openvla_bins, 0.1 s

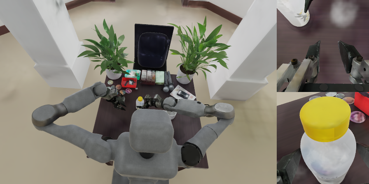R 5 90 1308, -76 1 66, 42 -76 49, 87. L -106 128 1209, 52 49 70, -8 84 -53, 30. Camera 1245, 1 -53 -85

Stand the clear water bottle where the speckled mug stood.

132 128 124 128 128 128 255 128 128 128 128 128 128 88
